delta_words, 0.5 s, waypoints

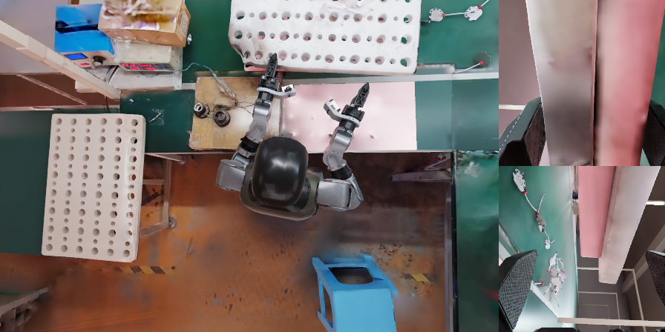R 244 903 288, 41 3 91, 0 -100 3, 82. L -16 891 392, 26 -5 97, 1 100 5, 58. Camera 1076, -11 99 7, 99 11 0

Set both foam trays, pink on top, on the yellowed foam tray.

R right 47 down 6 near 56 tipaway 2 ccw 1 tipleft 2 close 1 L left 57 up 29 near 31 tipaway 13 ccw 6 tipright 6 close 42
